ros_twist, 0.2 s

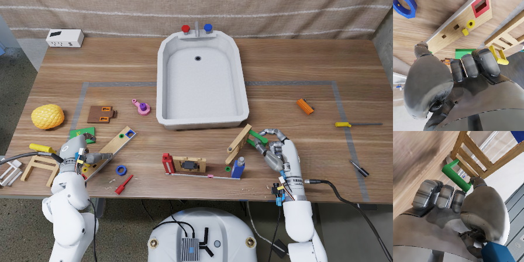R 503 -178 127, 63 73 -26, -75 66 3, 10, tips -44 -152 230, -43 -168 230, -20 -142 134, 1 -143 131, 21 -149 123. L 495 338 57, 19 -18 -96, 65 76 -1, 74, tips -75 125 220, -76 214 220, -32 149 122, -11 150 120, 9 156 112. Camera 158 9 845, 46 1 -89, -1 -100 -1

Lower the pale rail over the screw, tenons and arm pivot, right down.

right_twist: {linear: {x: 0.000, y: 0.000, z: 0.000}, angular: {x: 0.00, y: 0.00, z: 0.00}}
right_gripper: {position: 0.000}
right_thumb: {thumb_x: 0.000, thumb_y: 0.000, thumb_z: 0.000}
right_index: {index_x: 0.000, index_y: 0.000, index_z: 0.000}
right_middle: {middle_x: 0.000, middle_y: 0.000, middle_z: 0.000}
right_ring: {ring_x: 0.000, ring_y: 0.000, ring_z: 0.000}
right_little: {little_x: 0.000, little_y: 0.000, little_z: 0.000}
left_twist: {linear: {x: -0.007, y: 0.007, z: -0.077}, angular: {x: 0.01, y: -0.01, z: -0.05}}
left_gripper: {position: 0.072}
left_thumb: {thumb_x: 0.000, thumb_y: 0.000, thumb_z: 0.000}
left_index: {index_x: 0.000, index_y: 0.000, index_z: 0.000}
left_middle: {middle_x: 0.000, middle_y: 0.000, middle_z: 0.000}
left_ring: {ring_x: 0.000, ring_y: 0.000, ring_z: 0.000}
left_little: {little_x: 0.000, little_y: 0.000, little_z: 0.000}
